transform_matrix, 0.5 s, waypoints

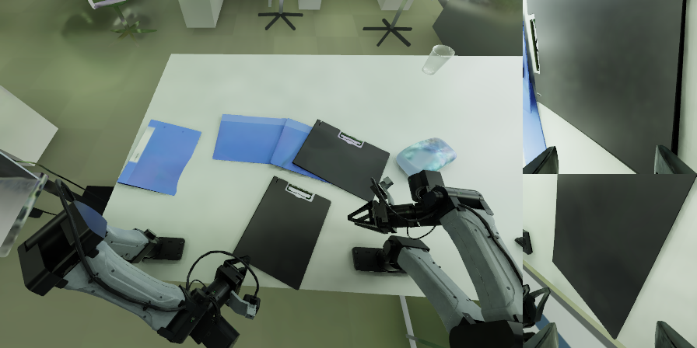R 91 -251 132, 5 78 -62, -3 -62 -78, 50. L -44 63 75, 64 -50 -58, -53 26 -81, 49. Camera -85 -1 727, 46 4 -89, 5 -100 -2
right matrix: 0.998 -0.026 0.051 0.091 -0.056 -0.621 0.782 -0.251 0.011 -0.783 -0.621 0.132; gripper: 0.050
left matrix: -0.553 -0.530 0.643 -0.044 -0.827 0.256 -0.501 0.063 0.101 -0.809 -0.580 0.075; gripper: 0.049

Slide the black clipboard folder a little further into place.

right matrix: 0.998 -0.030 0.050 0.090 -0.058 -0.622 0.781 -0.251 0.007 -0.782 -0.623 0.133
left matrix: -0.667 -0.680 0.304 -0.024 -0.603 0.253 -0.757 0.074 0.437 -0.688 -0.579 0.085; gripper: 0.059
